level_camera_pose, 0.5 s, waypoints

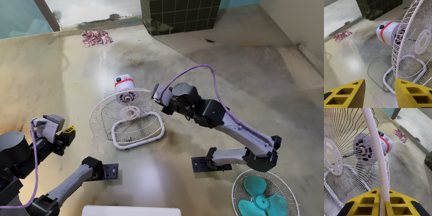R -21 582 380, -68 43 59, 45 -39 80, 2. L -337 534 230, 24 43 87, 91 22 -36, 35. Camera 1088, -1 87 49, 100 1 0
R495646345432543559545461580002 L416634308524543587591522464035

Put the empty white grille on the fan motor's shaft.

R494648351433542562546459578000 L416634308524543587591522464034
